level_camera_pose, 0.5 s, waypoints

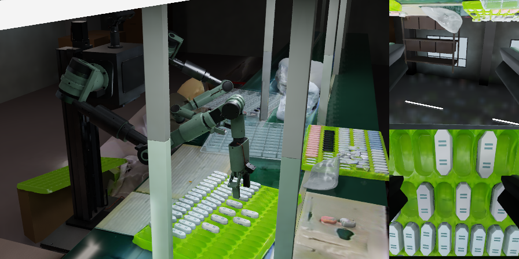R 168 735 1360, 9 100 -2, -50 3 -86, 74. L 168 725 1973, 81 14 -57, 57 0 82, 74. Camera 846, 0 34 94, 100 0 0
R542684590509600498450503414074 L542681743581514443557500582074

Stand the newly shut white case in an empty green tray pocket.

R526677589519598490450501413075 L542681743581514444557499582075
